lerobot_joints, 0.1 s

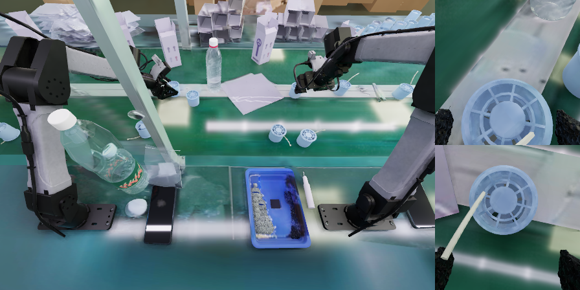R joints 4 116 86 -35 -3 -6, 477 -361 73, 41 7 -91, 18 -98 0, 80. L joints -10 134 91 -6 39 36, 528 200 39, 38 -71 -59, -88 -48 2, 80. Camera -84 3 556, 52 0 -85, 0 -100 0
{"right_j1.pos": 3.6, "right_j2.pos": 115.9, "right_j3.pos": 86.1, "right_j4.pos": -35.4, "right_j5.pos": -3.0, "right_j6.pos": -6.5, "right_grip.pos": 85, "left_j1.pos": -9.7, "left_j2.pos": 133.8, "left_j3.pos": 90.8, "left_j4.pos": -6.3, "left_j5.pos": 39.1, "left_j6.pos": 35.7, "left_grip.pos": 85}

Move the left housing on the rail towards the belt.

{"right_j1.pos": 3.9, "right_j2.pos": 115.3, "right_j3.pos": 87.1, "right_j4.pos": -33.1, "right_j5.pos": -3.3, "right_j6.pos": -6.2, "right_grip.pos": 85, "left_j1.pos": -9.7, "left_j2.pos": 133.8, "left_j3.pos": 90.8, "left_j4.pos": -6.3, "left_j5.pos": 39.1, "left_j6.pos": 35.7, "left_grip.pos": 85}
